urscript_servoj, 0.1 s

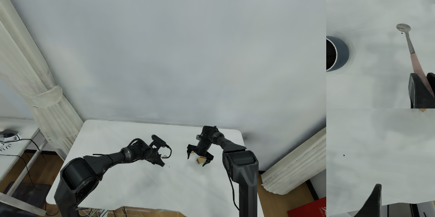R joints 11 131 -89 14 63 28, 371 -178 147, -23 19 -95, -41 -91 -8, 84. L joints -37 108 -69 5 33 -6, 334 42 216, 27 -23 -94, -60 -80 2, 12. Camera -54 -18 1036, 67 4 -74, 6 -100 0
servoj([0.1959, 2.2798, -1.5454, 0.2418, 1.1063, 0.4838]) # right
rq_move(41) # right
servoj([-0.6509, 1.8856, -1.1972, 0.0954, 0.5689, -0.1105]) # left
rq_move(224) # left

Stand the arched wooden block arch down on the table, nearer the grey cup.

servoj([0.1870, 2.2984, -1.5476, 0.1922, 1.0541, 0.3890]) # right
servoj([-0.5774, 1.8797, -1.2360, 0.0732, 0.6444, -0.0818]) # left
rq_move(255) # left
